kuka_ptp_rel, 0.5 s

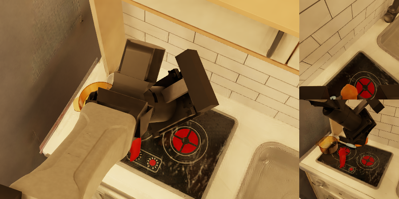R joints 8 103 62 -14 28 45, 417 7 87, 57 -39 -73, -68 -72 -14, 23. Camera 144 -85 803, 36 18 -92, 45 -89 0

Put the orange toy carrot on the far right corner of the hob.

PTP_REL {A1 -6.03, A2 7.44, A3 3.02, A4 5.66, A5 -2.36, A6 -6.95}
GRIP(0.0)
